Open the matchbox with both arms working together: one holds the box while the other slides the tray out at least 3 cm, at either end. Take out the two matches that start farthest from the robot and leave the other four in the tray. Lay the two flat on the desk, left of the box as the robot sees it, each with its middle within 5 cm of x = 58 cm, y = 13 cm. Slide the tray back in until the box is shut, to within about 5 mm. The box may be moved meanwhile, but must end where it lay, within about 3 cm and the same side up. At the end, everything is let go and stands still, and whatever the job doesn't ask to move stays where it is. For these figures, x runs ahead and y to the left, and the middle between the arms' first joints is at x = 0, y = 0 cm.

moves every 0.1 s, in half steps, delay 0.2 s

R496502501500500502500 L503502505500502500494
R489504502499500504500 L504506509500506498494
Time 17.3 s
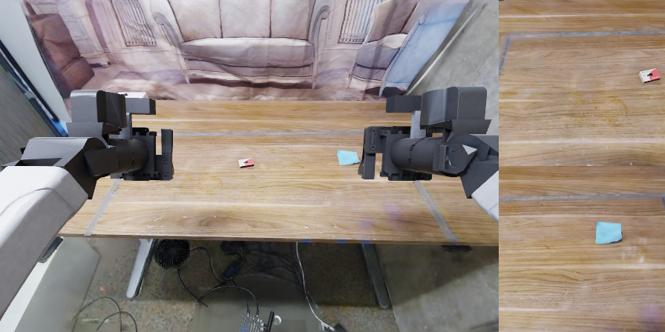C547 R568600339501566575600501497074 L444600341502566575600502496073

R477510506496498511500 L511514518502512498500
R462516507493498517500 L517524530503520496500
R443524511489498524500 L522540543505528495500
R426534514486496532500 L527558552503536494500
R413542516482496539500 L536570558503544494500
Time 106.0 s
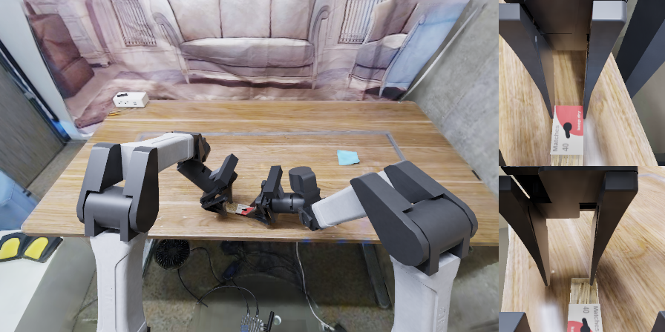C547 R495655348410535527529502596030 L482653349567571479472498404045

hold
L500502500498502500500
L500502498
L500508498
L501512496496502499500
L501518496494502501500
L499522494492502500500
L499524494492502500500
L499524494492502500500
L501522494492502500500
L501520496494502501500
L501518496494502501500
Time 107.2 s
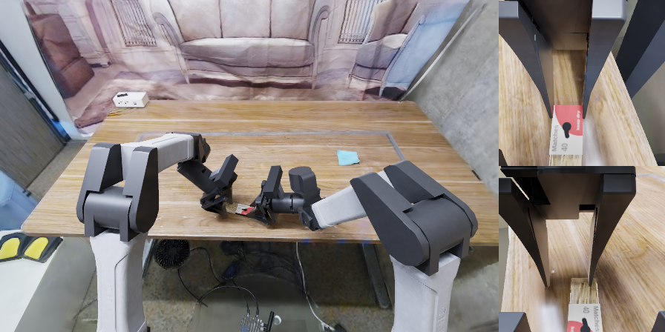C547 R495655348410535527529502596030 L482653348567571479472498404045

L499516496
L499510496
L500504498
L500504498
L498504498
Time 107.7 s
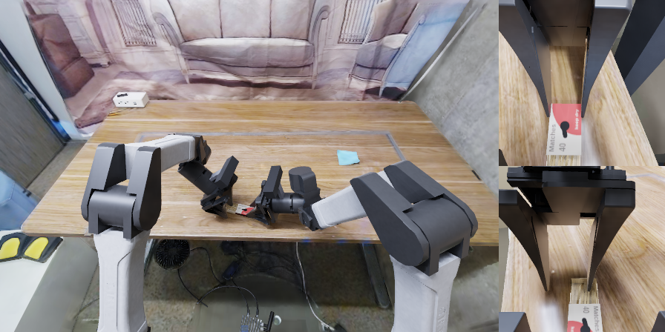C547 R495655348410535527529502596030 L482655348567571477471495404045

L498504498
L498504498
L500504498
L498504498
L498504498
L498504498
L500504498
L500504498498500500495
L498504500500500500495
L498504498498500502493
L496502497498500502493
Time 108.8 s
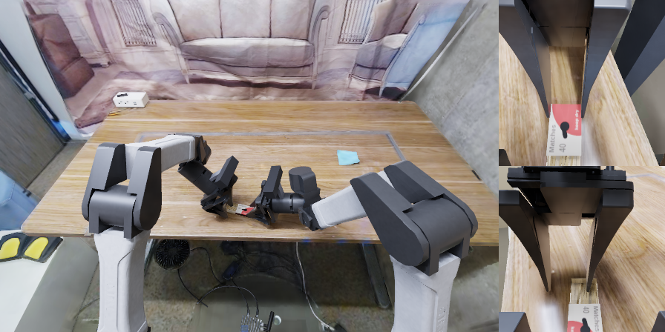C547 R495655348410535527529502596030 L482655348567570476471496404037

L496502497500500502495
L496502499500500502493
L496502499499500504495
L496502501500500502495
L496500499499500504494
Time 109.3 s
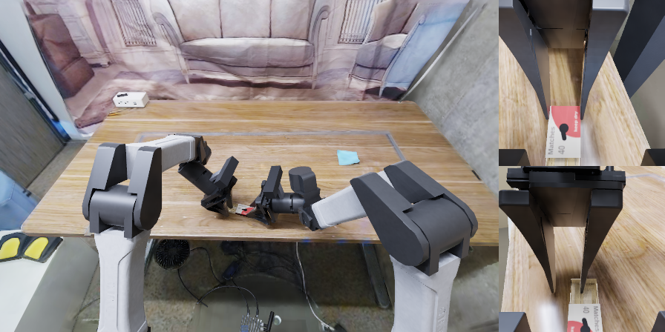C547 R495655348410535527529502596030 L482655348568569476471496404018

L497500506504500503493
L497496504504500503496
L496492499
L499486506506500501495
L498482502
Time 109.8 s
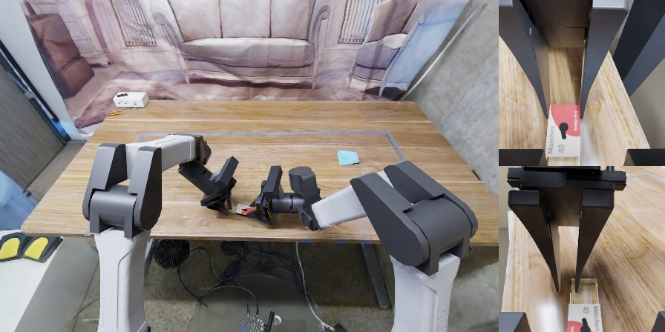C547 R495655348410535527529502596030 L482655348567570476471496404010

L499480504
L499480504506500501500
L499480504
L499480504
L499480504
L499480504
L499480504
L499480504
L504482503
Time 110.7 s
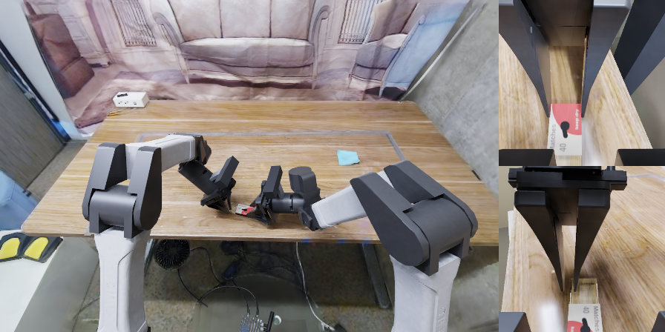C547 R495655348410535527529502596030 L481655348566572477470496405011

L506484501503498494500
L506490501501498494500
L506496499
L508500502
L508500502
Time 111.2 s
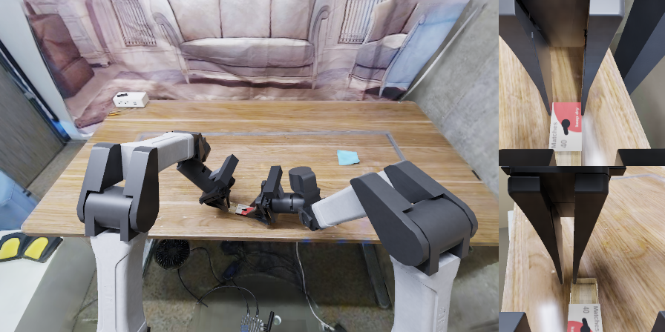C547 R495655348410535527529502596030 L481653349565572478471498404011

L506500503
L504500503
hold
hold
hold
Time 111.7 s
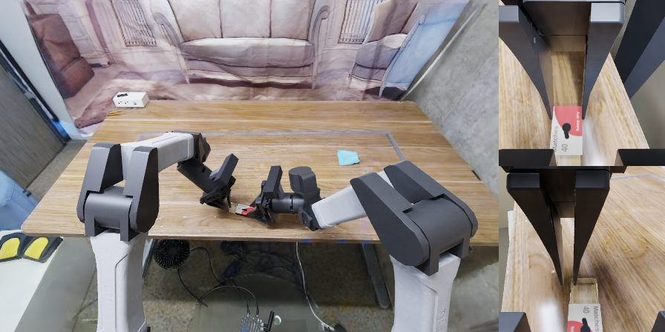C547 R495655348410535527529502596030 L482652348567571478471498404011

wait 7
L500500500
L501496504500500500495
L502494509500500500495
L505492517500500500495
L506492523
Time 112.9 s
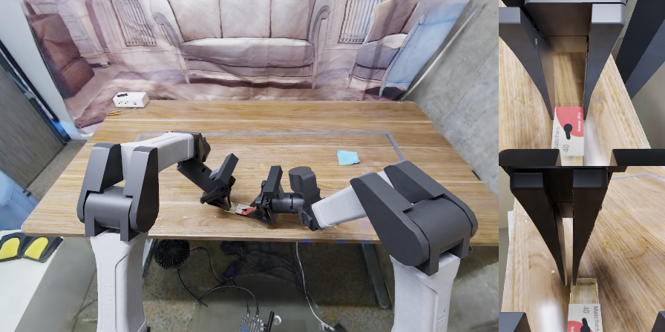C547 R495655348410535527529502596030 L482652349567571478471498404000

L504498519
L504506511
L505510507493500503500
L506508509493500503500
L506508509
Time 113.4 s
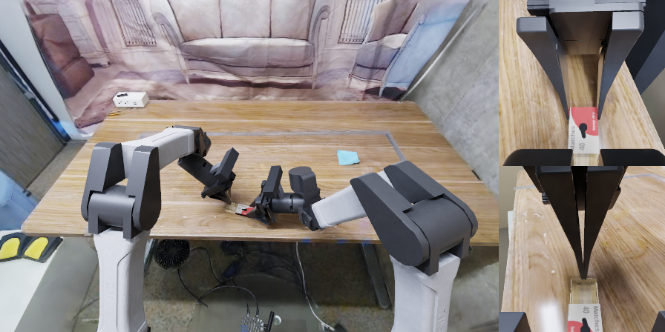C547 R495655348410535527529502596030 L483651353568571480471501404000

L505510507
L504512501
L502514498
L503512496
L503508496
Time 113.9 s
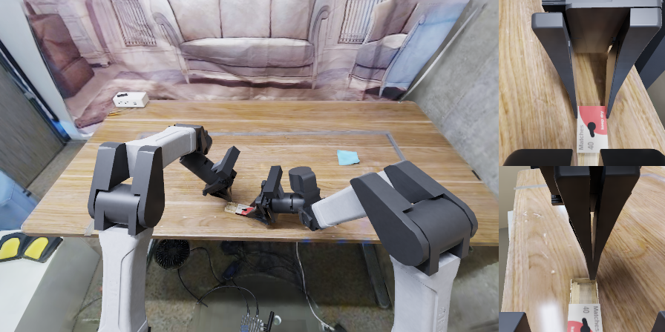C547 R495655348410535527529502596030 L483651355568571480472500404000

L503508496
L503508496
L503508496
L502508498
L502504500
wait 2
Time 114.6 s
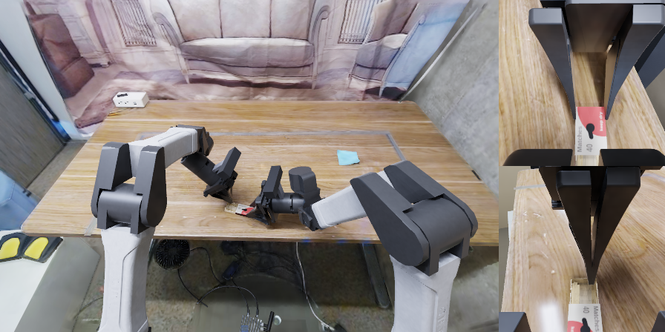C547 R495655348410535527529502596030 L484652355567571478471498404000

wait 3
L500502500
hold
L500506500498500500500
L500508498
L500512498
L500512498496500499500
L500510498
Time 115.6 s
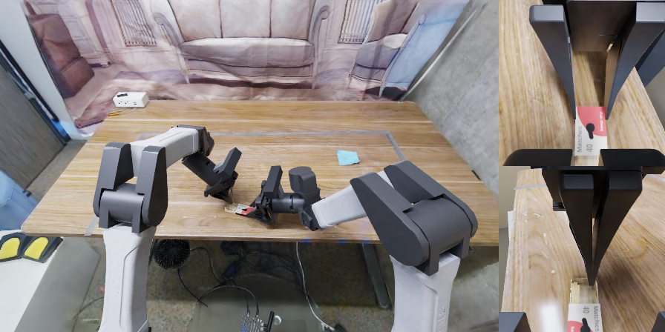C547 R495655348410535527529502596030 L484653354567571478471497404000

L500510498
L500504498
hold
hold
hold
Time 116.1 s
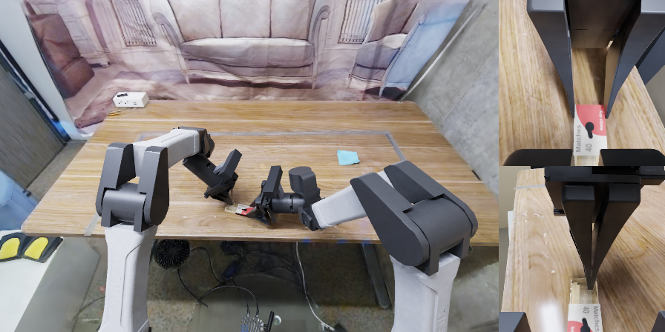C547 R495655348410535527529502596030 L484654354567571477471496404000

L500500498500500498509
L500500498500500498509
L500500498500500498509
hold
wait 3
L502498502
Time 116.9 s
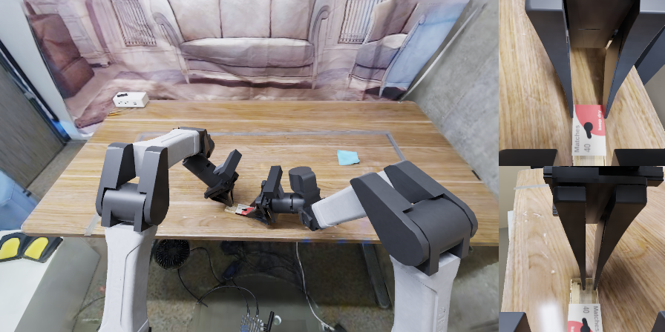C547 R495655348410535527529502596030 L484655354567571476471495404009

L502500502500500500500
L502500502
L500504500
L498506500
L498506500498500502500
L498506500
L500504500
L500504500
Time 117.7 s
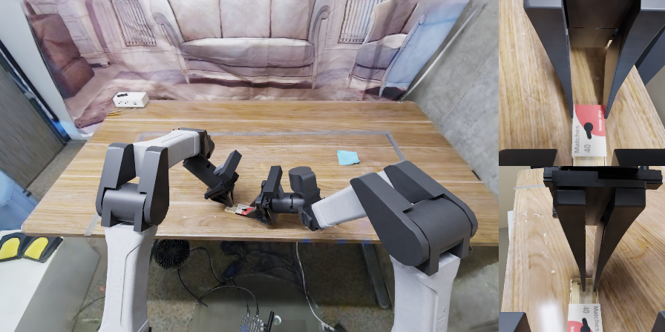C547 R495655348410535527529502596029 L484655354567570477471495404009

L498506500
L498504500
hold
hold
hold
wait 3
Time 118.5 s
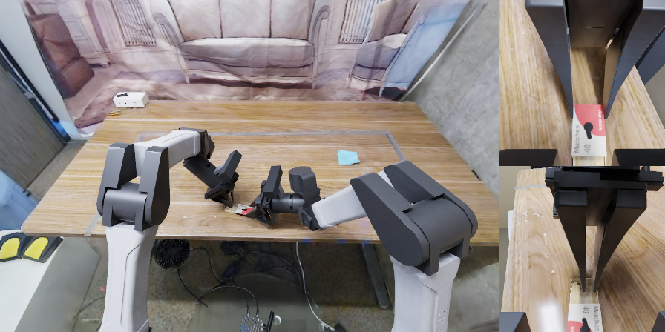C547 R495655348410535527529502596029 L484655354567570476471495404009

hold
hold
hold
L500502500500500500495
L500502500500500500495
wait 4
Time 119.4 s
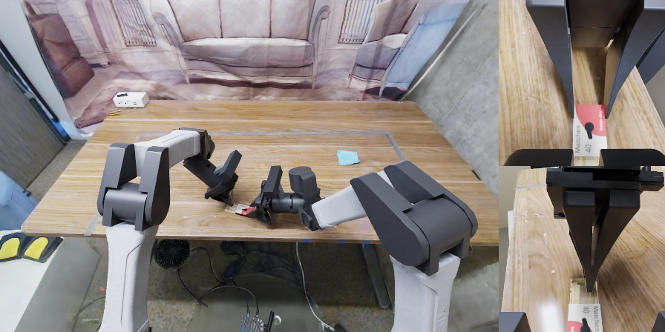C547 R495655348410535527529502596029 L484655354567570476471495404000

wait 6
L498498500
L500496500
L500494500
L500492500502500500500
L500492502
L500492502
L500490502
L500490502
L500492502
L500492502
L500492502
L500492502
L500492502
L500492502
L500492502
L500492502
L500492502
L500492502
L500492502
L500492502
L500494502
L502494502
L504494503
L504494503
L504496503
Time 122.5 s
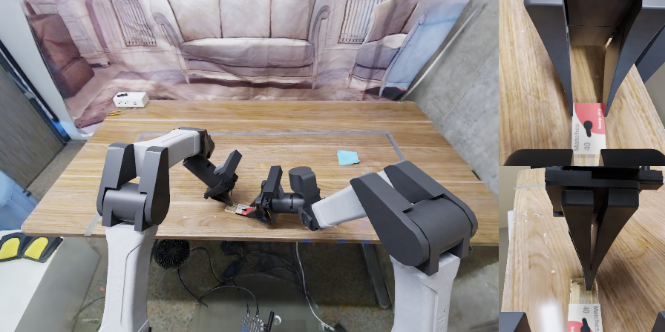C547 R495655348410535527529502596029 L483655354566571476471495404000

L504496503
L504496503
L504496503
L504498501500500498510
L502498500500500498510
L502498500500500498507
L504500503
L504500503
hold
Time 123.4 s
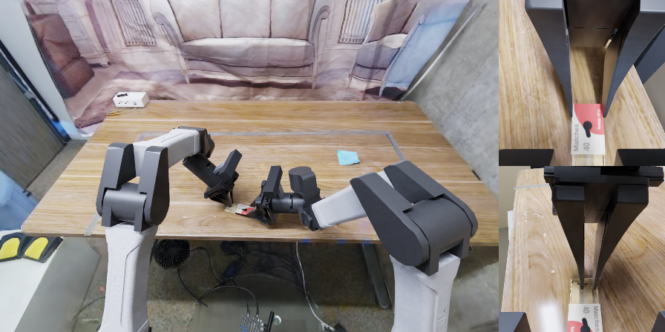C547 R495655348410535527529502596029 L483654354566571476471495404011

L500502502
L498504502500500500500
L498506500
L498508498
L498512498498500502500
L499514496
L499514496
L499514496
L497514495
L497514495
L497514495
L499514496
L497514495
L497514495
L499514496
L499510496
L499508496
L497508495
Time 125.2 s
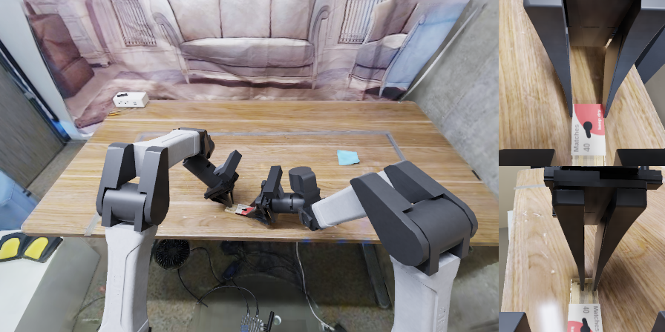C547 R495655348410535527529502596029 L484655354566571476471495404011

L497508495
L499506496
L498506498
L498506498
L498506500
L498504500
L498504500
hold
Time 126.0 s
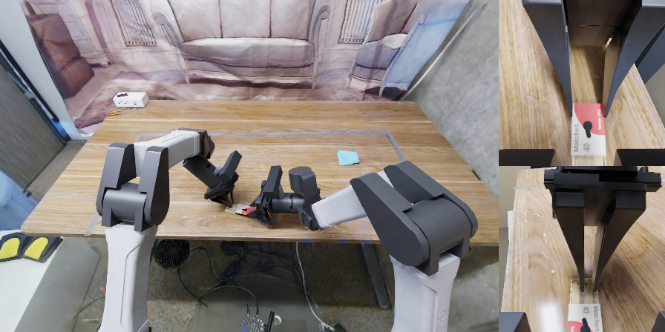C547 R495655348410535527529502596029 L484656354566571476471495404011

hold
L500502500498500502495
L500502500498500502495
L499502496496500501496
L497502493
L497502495
L497502493
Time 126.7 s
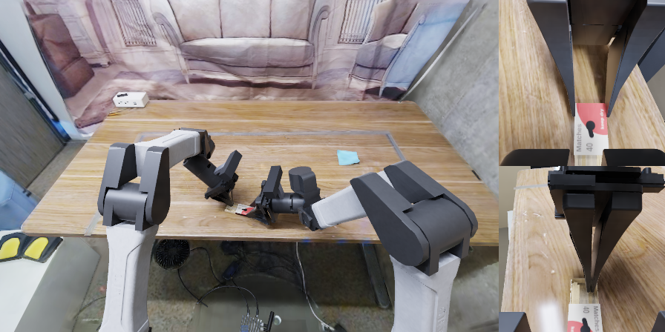C547 R495655348410535527529502596029 L484656354567571476471495404001

L497502493498500502509
L499502494
L499502494
L497502495
L497502495
L497502495
L499502494
L499502496
L497502495
L497502495
L497502495
L499502496
L499502496
L498500498
L498498502500500500500
R500502500 L497496504
R500504498 L495494503502498498500
R500504498498500498490 L497492504
R500506498 L497488506
R502506498 L497484506
R502504500 L497482506504500499500
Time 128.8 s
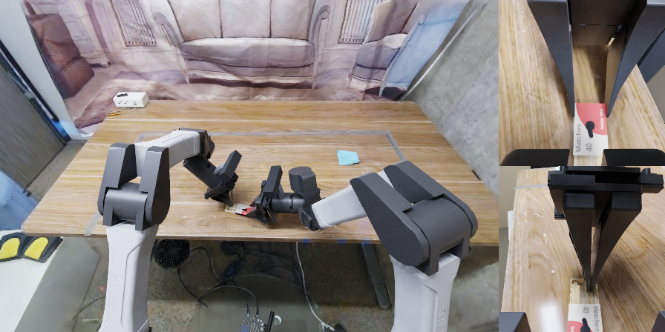C547 R495655348410535527529502596029 L484656354567570476472495404001

R502504500 L498478508506500499500
R502506500 L498476508506500499500
R502504500 L498474510508500500500
R502506500 L498474510508500500500
R502506500 L498474510508500500500
R502504500 L498472510508500500500
R502504500 L498472510508500500500
R502506500 L500474512509500498500
R502506500 L505474517509500496500
R502506500 L506476520511498494500
R502504500 L506480520511498494500
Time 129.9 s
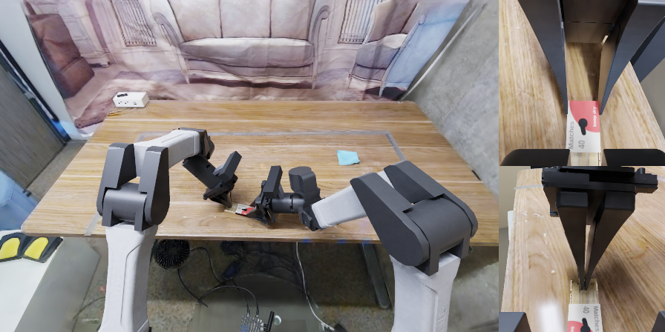C547 R495655348410535527529502596029 L483655353565572475471492404001

R502504500 L506484520509498494500
R502506500 L505490517507498495500
R502506498 L506494513505500495500
R502504498 L508496512505500495500
R502504498 L509496508
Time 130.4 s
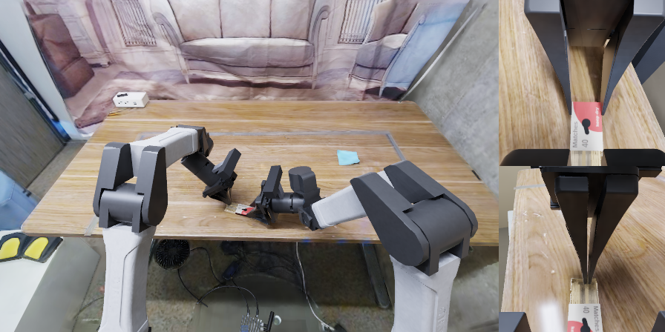C547 R495655348410535527529502596029 L482653354566572477472496404001

R502504500 L509496506
R502504498 L507496503
R502504498 L506496501
R500504498 L506496501
R502504498 L506496501
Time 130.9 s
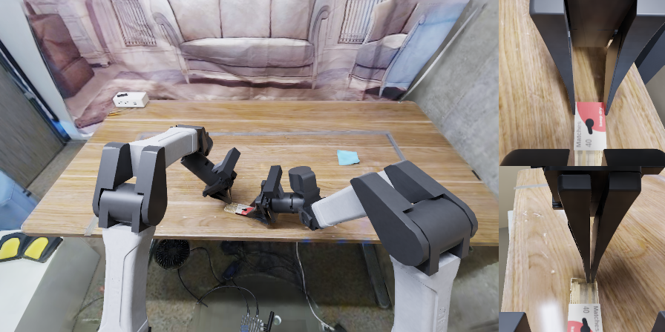C547 R495655348410535526529502596029 L483653355566572478472497404001

R502504500 L504496501
R502504500 L504498501
R502504498
R502504498
R502504500 L500500500500500502500
R502504498 L496502501
R502504498 L492504500501500506500
R502504498 L488508500500500508500
R500504498 L488510498500502510500
R500504498 L484510499500502510500
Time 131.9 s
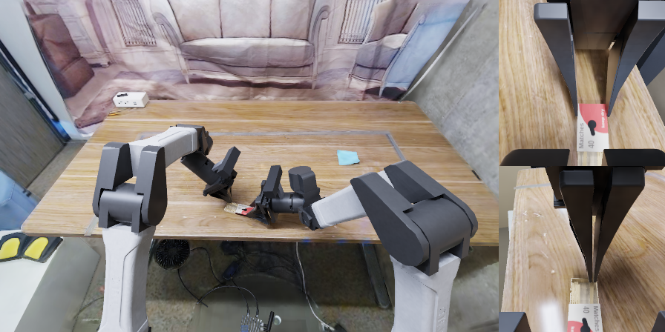C547 R495655348410535526529502596029 L483652355567571479472498404001

R502504498 L484510497500502510500
R502504500 L484510499500500510500
R502504500 L484512497500502510500
R502504500 L485512495498502510500
R502504500 L485512495498502512500
R502504500 L485512495498502510500
R502504498 L487512495498502510500
R502504500 L487512493498500508500
R502504498 L491510492497500506500
R502504500 L493510493
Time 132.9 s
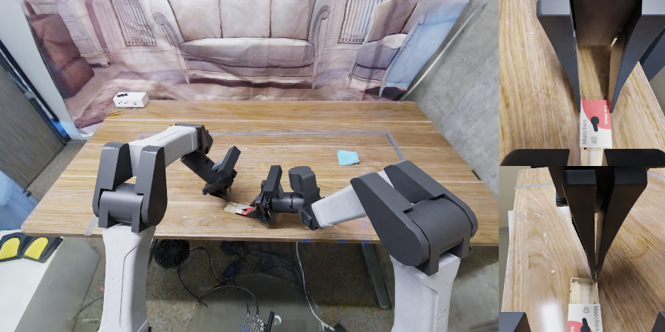C547 R495655348410535526529502596029 L482653356565573480472499404001

R502504498 L497508493
R502504498 L500506492
R502504500 L500506492
R502504498 L500506492
R502504498 L501504494
R502504498 L501504496
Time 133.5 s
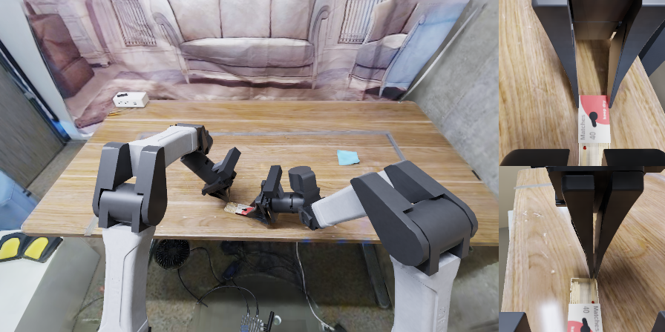C547 R495655348410535526529502596029 L481653356564574479472498404001

R502504498
R502504498
R502504498
R502504498
R502504498
R500504498
R502504498
R502504498
R502504500 L498500500
R502504498 L496500501
R502504498 L493498503500498500500
R502504498 L489496506
R502504498 L488494508
R502504498 L488494508502496500500
R502504500 L492494511
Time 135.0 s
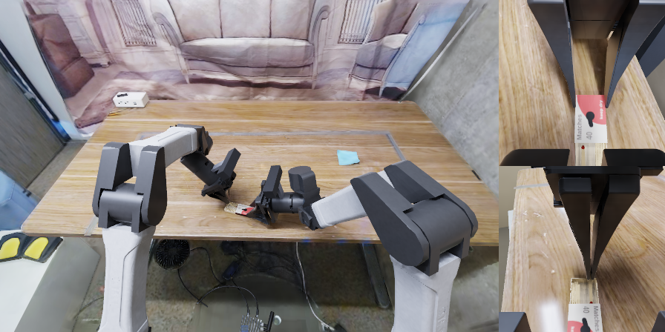C547 R495655348410536526529502596029 L481653355564574479472496404001

R502504498 L492494509
R502504498 L492494509
R500504498 L494494509
R502504498 L494494511
R502504500 L494494509
R502504500 L494496509
R502504500 L494496509
R502504498 L497496507
R502504500 L497496507
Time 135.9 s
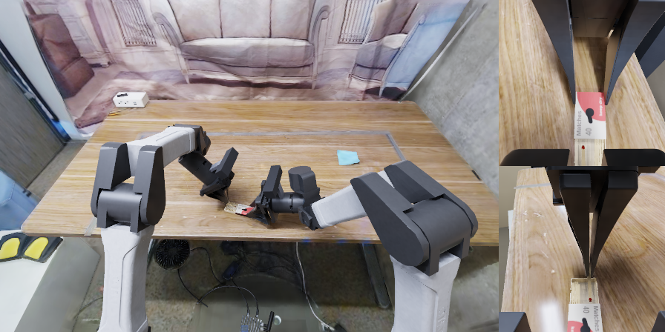C547 R495655348410536526529502596029 L480653355564574479473496404001

R500504498 L499496506
R500504498 L497496506
R502504500 L497496506
R502504500 L499496504
R502504500 L499496504
R502504498 L499498504
R502504500 L502498502
R502504500
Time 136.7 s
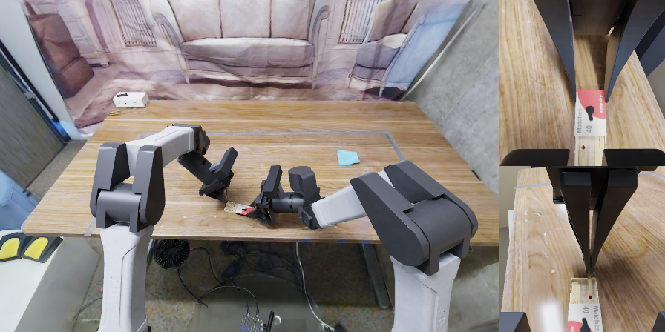C547 R495655348410536526529502596029 L479653356564574480473497404001

R502504498
R500504498
R500504498
R502504500
R502504500 L500496502
R502504500 L500494502
R502504500 L498488502502500498500
R502504500 L498482500504500499500
R502504498 L498474500506500499500
R502504498 L498468500507500497500
R502504498 L498468502505496497500
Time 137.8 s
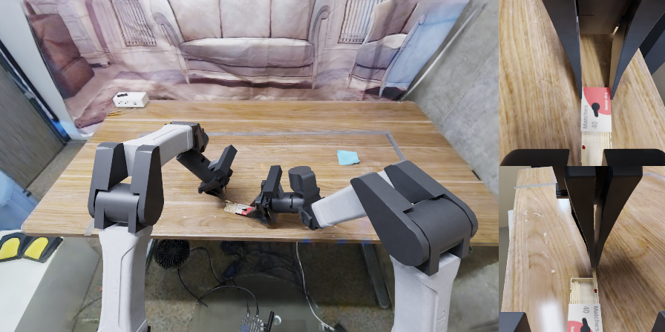C547 R495655348410536526529502596029 L478650358564575483474501404001

R502504498 L497472506505494497500
R502504498 L497480518501486494500
R500504498 L499484528501480494500
R500504498 L500490545498470489500
R502504498 L501494557496462487500
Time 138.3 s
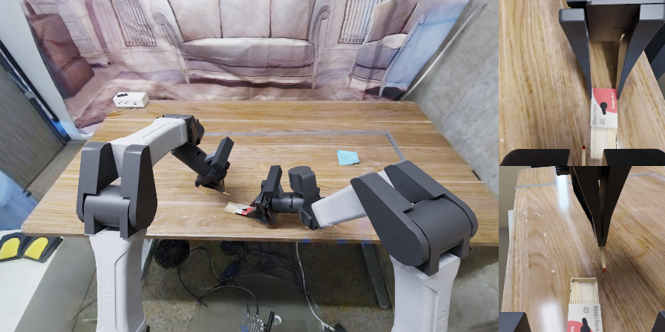C547 R495655348410536526529502596029 L477644361565576491479506402001

R502504500 L503500568495454483500
R502504500 L504510574492450480500
R502504500 L506520574490448480500
R502504500 L508526577488448479500
R502504498 L510534577486448479500
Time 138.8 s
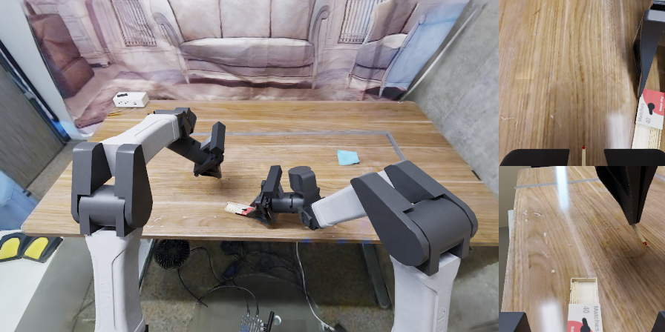C547 R495655348410536526529502596029 L474641375568572512507510401001

R500504498 L508540577486448477500
R502504498 L506542574486448479500
R502504500 L502542574485450481500
R502504500 L500548565487456483500
R500504498 L499552557488462488500
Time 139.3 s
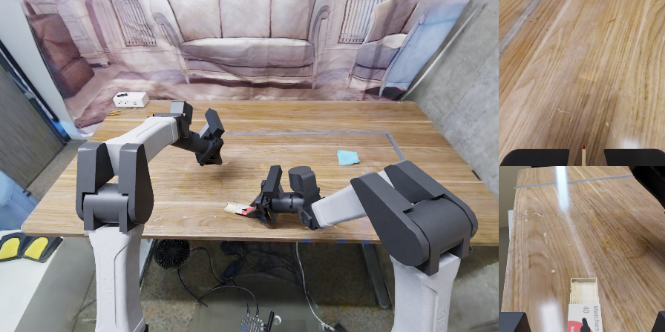C547 R495655348410536526529502596029 L474641389568565533539506408001

R502504498 L501560539488472490500
R502504500 L501566527487480493500
R502504500 L504560513489488496500
R502504498 L503562505489494496500
R502504498 L504560499491498496500
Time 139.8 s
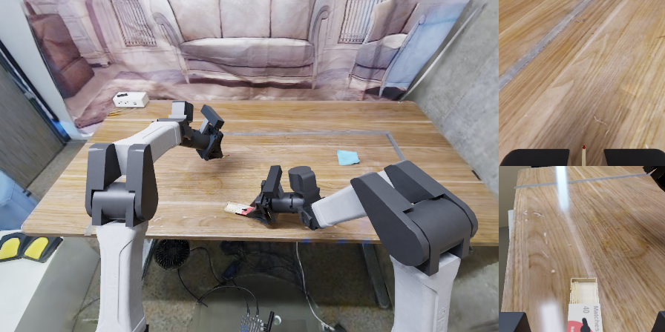C547 R495655348410536526529502596029 L473645398565562544555502416001

R502504498 L505564497490500498500
R500504498 L503564493488500498500
R500504498 L504570489486500499500
R502504500 L504572489486500499500
R502504500 L505570487486500499500
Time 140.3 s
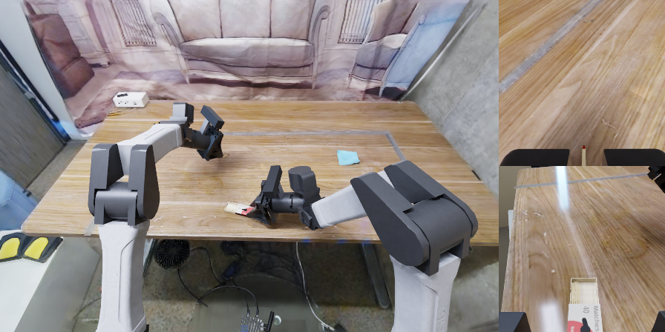C547 R495655348410536526529502596029 L473646400565561546556503417001

R502504500 L505568487486502499500
R502504500 L505566485486502497500
R502504500 L505564485488502498500
R502504500 L505560485488502498500
R502504498 L505560483486502499500
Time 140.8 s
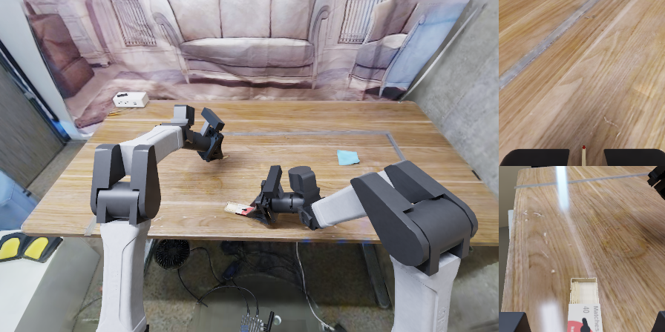C547 R495655348410536526529502596029 L473648400564561546556503417001

R502504500 L506562479484502499500
R502504500 L504562478484502499500
R500504498 L506556481486502499500
R500504498 L505538483488502498500
R500504500 L505518487494502499500
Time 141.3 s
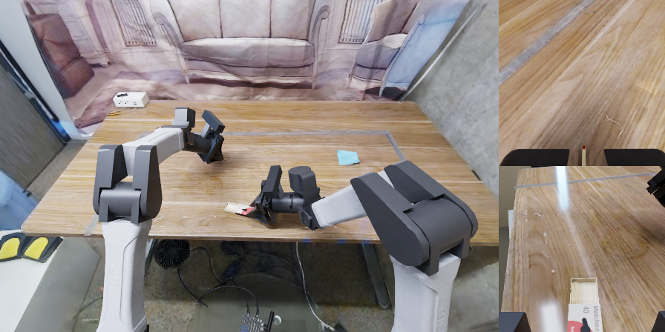C547 R495655348410536526529502596029 L473653400564563544556501417001

R502504500 L505500493
R502504500 L505498493
R502504500 L503496494
R502504500 L503496496
R502504500 L503496496
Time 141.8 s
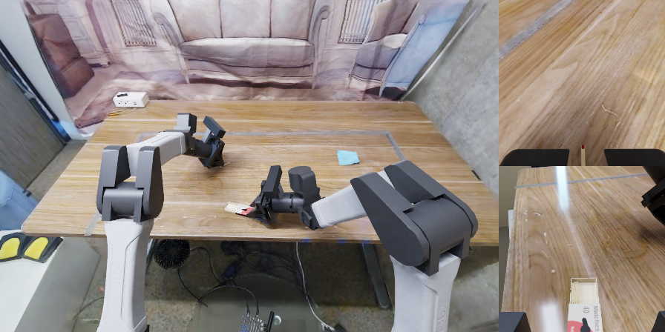C547 R495655348410536526529502596029 L473656399565563542556499417001

R502504500 L503496496
R502504500 L500496498
R502504500 L498494498
R500504500 L498494500
R500504498 L500494498
R502504500 L500494498
R502504500 L500494500
R502504500 L498494500500500500514
R502504498 L498494500500500500513
R502504500 L500492502502500500507
R500504500 L501492506
R500504500 L498492508
R502504500 L498492508
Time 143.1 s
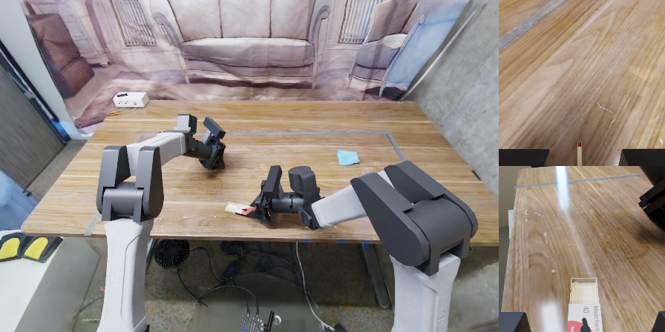C547 R495655348410536526529502596029 L474656397565564541555497417014

R502504500 L498492508
R502504500 L498492508
R502504500 L498492508
R502504500 L498482508
R502504500 L500474508
R500504500 L501462506
R500504498 L500452502
R502504500 L500450490502508498495
R502504500 L500450478502514498495
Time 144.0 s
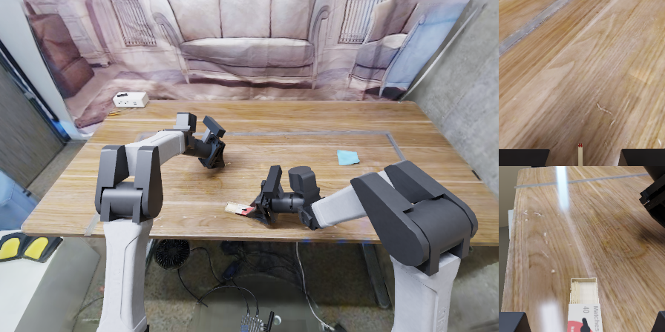C547 R495655348410536526529502596029 L473654397565564541556497417014

R502504500 L505462454503526496495
R500504500 L509474434503536496495
R502504500 L507492412499544494495
R502504500 L506508397497548493500
R502504500 L504514413497542493500
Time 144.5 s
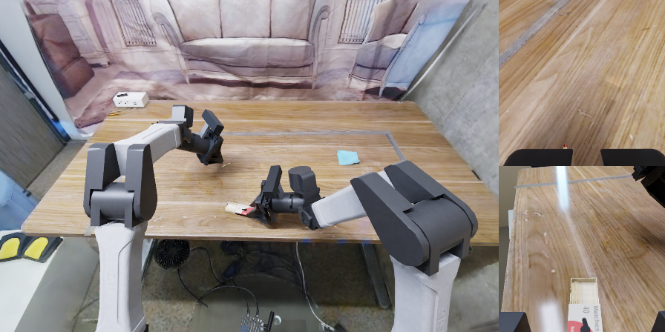C547 R495655348410536526529502596029 L474645390570563534544500410000

R502504500 L505514411497542493500
R502504500 L507508410500546492509
R502504500 L505504420500540492500
R500504498 L506502414500542492500
R500504498 L506504414502542492500
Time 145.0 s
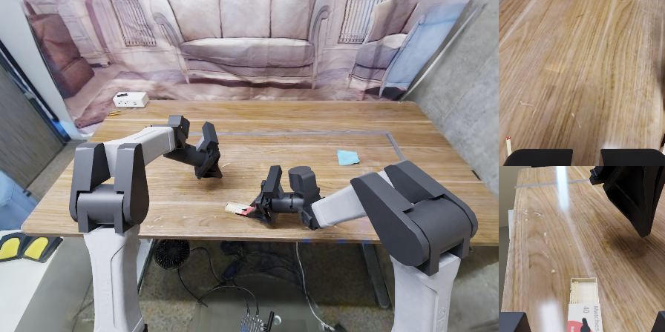C547 R495655348410536526529501596029 L475647374577562514520498402000

R500504498 L505506423500536492500
R502504500 L505510430500534492500
R502504500 L505512442500530492500
R502504500 L504512448500524492500
R502504500 L506516458500518492500
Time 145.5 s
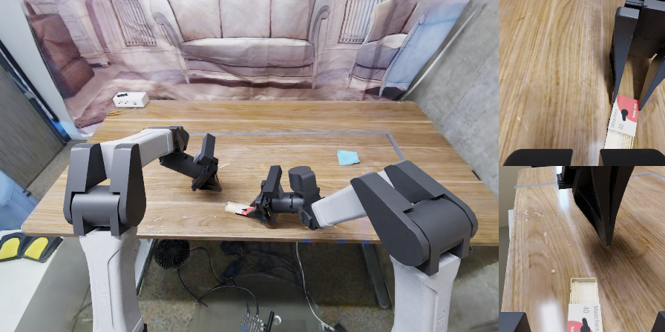C547 R495655348410536526529501596029 L475648361579561498499498400000

R502504500 L506520469500514492500
R502504500 L506518479501510494500
R502504500 L507514487501508494500
L506516491501504494500
R500504498 L507516497501502494500
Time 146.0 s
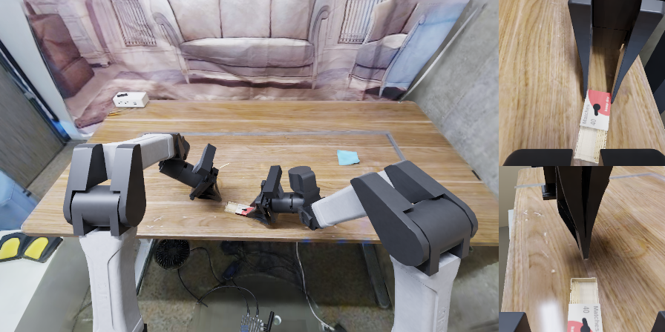C547 R495655348410536526529501596029 L475651355579560491490498401000

R500504500 L507520497499502494500
R502504500 L508518502501502494500
R502504500 L507518503501502494500
R502504500 L507518503
R502504500 L507516503
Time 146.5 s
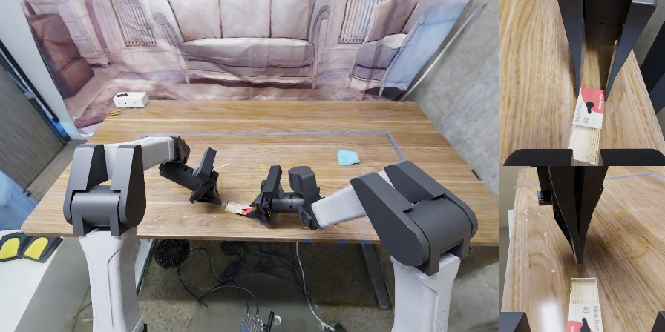C547 R495655348410536526529501596029 L475653354579560490489498401000

R502504500 L508516502
R500504500 L508516502
R500504498 L508516502
R502504500 L506516501
R502504500 L504516499
R502504500 L502514498
